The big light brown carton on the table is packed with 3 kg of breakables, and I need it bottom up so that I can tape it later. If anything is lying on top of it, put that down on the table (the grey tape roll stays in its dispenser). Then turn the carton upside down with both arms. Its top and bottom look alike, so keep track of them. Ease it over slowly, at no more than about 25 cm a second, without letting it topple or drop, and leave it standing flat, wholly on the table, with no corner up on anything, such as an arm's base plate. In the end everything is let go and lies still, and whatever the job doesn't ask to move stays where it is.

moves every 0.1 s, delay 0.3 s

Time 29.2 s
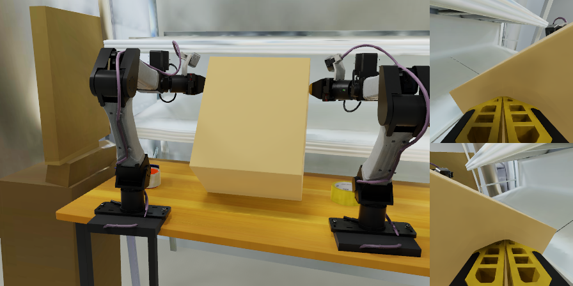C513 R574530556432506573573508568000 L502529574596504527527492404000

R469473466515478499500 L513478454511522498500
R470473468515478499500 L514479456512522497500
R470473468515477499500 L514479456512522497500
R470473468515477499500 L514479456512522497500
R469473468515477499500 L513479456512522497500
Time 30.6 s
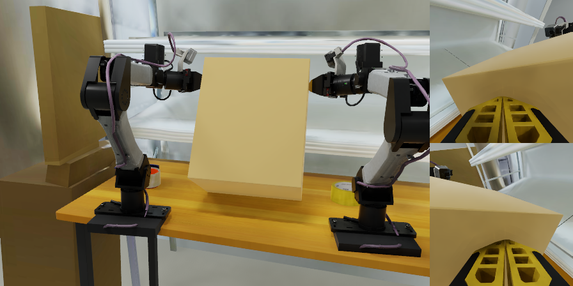C513 R571528545431515570572517567000 L499527563596509527528481406000

R471483443492478504500 L504492426486520499500
R473484445494478505500 L503492428485519499500
R474484448495478505500 L503493428485519498500
R475483450496478506500 L502493429485519497500
R476483454497479506500 L502492431485518496500
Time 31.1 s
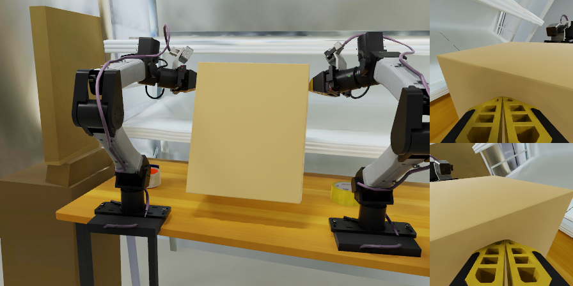C513 R567528530427529562569532565000 L495527548595518527532466411000

R478482458499479506500 L502491432485518496500
R479481463501480506500 L503490435485518495500
R479480468502480506500 L503489439485518495500
R480479474504481507500 L504487443484518494500
R481478480505482507500 L505485447483518493500
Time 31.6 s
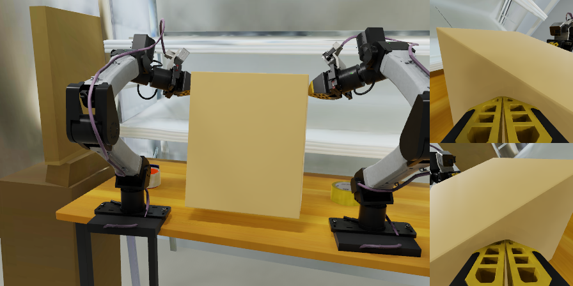C513 R564530516423539550563542565000 L492529535592528526537454419000

R481477485506483507500 L507484452484518492500
R481476490507483507500 L508482455485518492500
R481474495507484507500 L509479460486518491500
R481472500507485508500 L510477464487518489500
R483474502507487507500 L510478470490515489500
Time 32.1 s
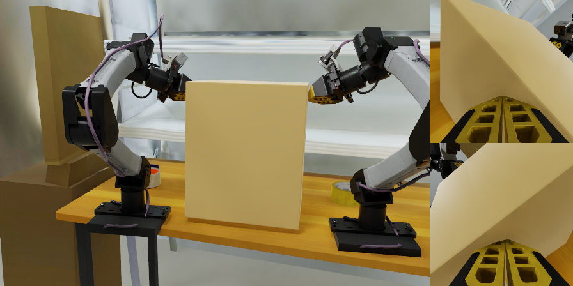C513 R562532507420546538559548565000 L490532526590539521542441431000

R485477503506489507500 L509480474493513489500
R487482501505491506500 L507483477495511491500
R490485501503492505500 L506486480495509493500
R492490499501494504500 L504490482495507495500
R494495496498495502500 L502494483495505497500
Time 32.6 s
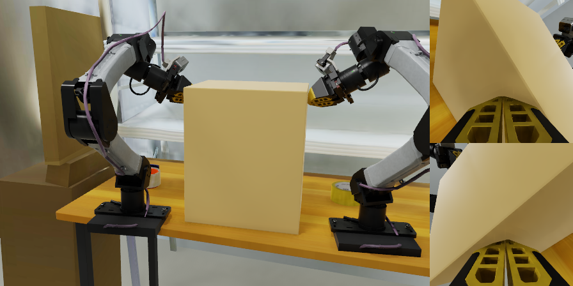C513 R561533504420553529557552563000 L489533523588546515544434439000

R494494496500495503500 L502493483496505496500
R494494497500495503500 L503493483496505496500
R494494497500495504500 L503493484497505495500
R494494497500495504500 L503493484497505495500
R494494497501495505500 L503493484497505495500
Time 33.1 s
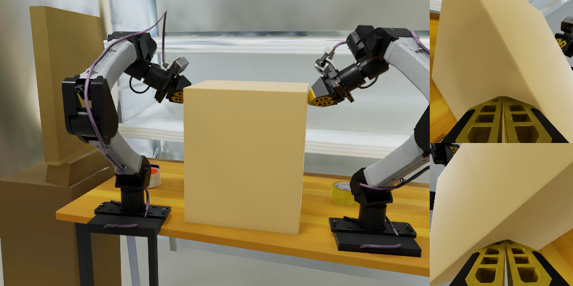C513 R561534504421555528559552562000 L489533523587548513546433441000

R494494497501495505500 L503493484497505495500
R493494497501495505500 L503493484497505495500
R493494496501494505500 L503493484497505495500
R494494497501495505500 L503493484497505495500
R498500495497497501500 L500498488497502498500
R502506492493499498500 L497502492496500502500
R503505493493501498500 L496502494497498502500
R505505494495503499500 L495502495497496502500
R509507498497507500500 L493505501500493500500
R512508500499510501500 L492507506502491500500
